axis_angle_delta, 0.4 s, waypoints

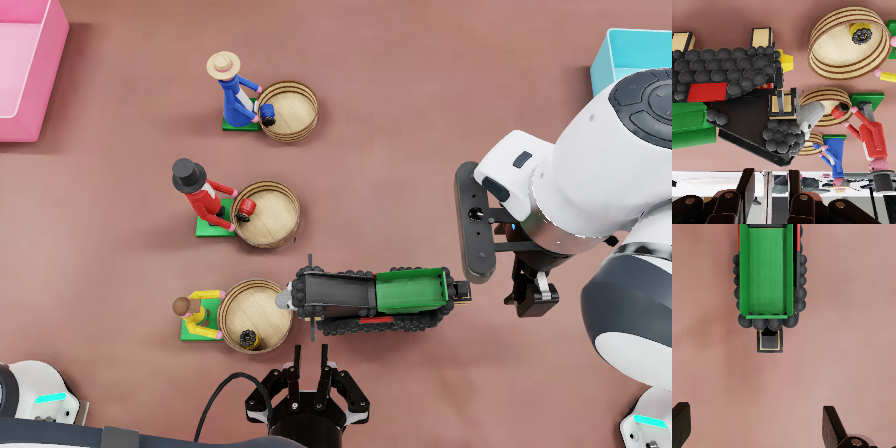R 189 -201 267, 0 1 -100, 100 6 0, 88. L 68 45 259, 77 4 -63, -3 100 3, 24. Camera -4 -1 896, 36 3 -93, 3 -100 -2

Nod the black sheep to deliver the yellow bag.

right position: 0.0 0.0 0.0; rotation: 0.80 0.58 0.17 0.1
left position: -0.8 0.4 -0.2; rotation: 0.85 0.36 0.39 2.7; gripper: 2.4
